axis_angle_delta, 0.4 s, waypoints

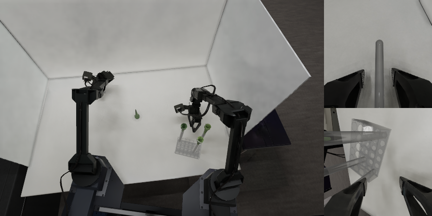R 290 -178 82, -60 0 -80, 79 10 -60, 51. L 513 465 31, -5 71 -70, 100 6 -1, 41. Camera -107 -23 990, 48 3 -87, 9 -100 2

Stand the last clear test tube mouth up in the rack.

right rotation: -0.58 -0.29 -0.76 0.1; gripper: 5.2
left position: 0.1 -0.2 -2.4; rotation: 0.08 -0.85 0.52 0.5; gripper: 4.2
